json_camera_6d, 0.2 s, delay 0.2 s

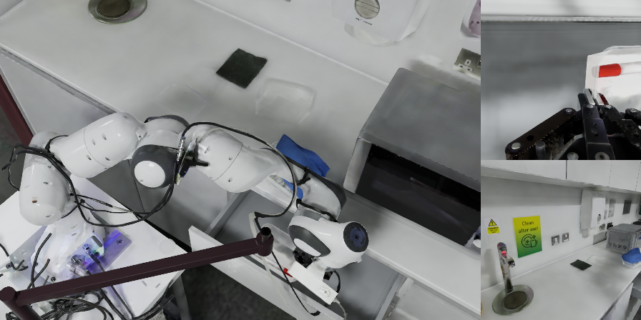R 177 308 1470, -25 40 88, -79 -61 5, 3. Camera 1278, 0 -57 -82
{"arm": {"position": [0.177, 0.308, 1.470], "rotation": [-0.556, 0.686, -0.469, -0.793, -0.607, 0.051], "gripper": 0.003}}

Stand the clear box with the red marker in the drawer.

{"arm": {"position": [0.178, 0.325, 1.496], "rotation": [-0.553, 0.687, -0.471, -0.795, -0.605, 0.052], "gripper": 0.000}}
